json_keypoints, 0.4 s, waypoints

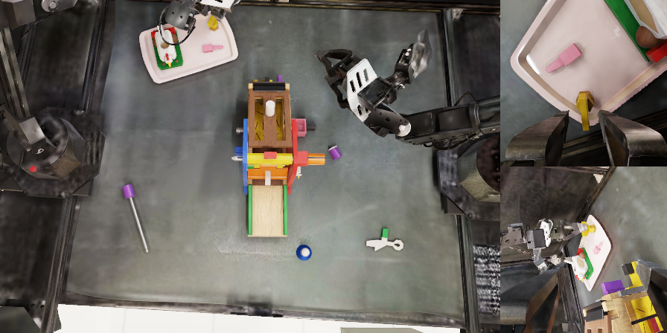R 165 -102 163, 74 52 -42, -23 -39 -89, 62. L 351 148 45, 5 -6 -100, 41 91 -3, 33. Camera -225 26 863, 25 2 -97, 5 -100 0
{"right": {"points": [75.7, -164.7, 213.5, 174.0, -85.7, 200.0, 155.5, -118.0, 126.6]}, "left": {"points": [345.0, 155.2, 164.9, 361.9, 172.7, 44.4, 340.0, 124.1, 46.1]}}

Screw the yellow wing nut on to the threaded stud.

{"right": {"points": [75.7, -164.6, 213.5, 174.0, -85.4, 200.3, 155.4, -118.0, 126.4]}, "left": {"points": [343.0, 157.1, 158.8, 358.1, 176.1, 38.2, 336.2, 126.9, 39.8]}}
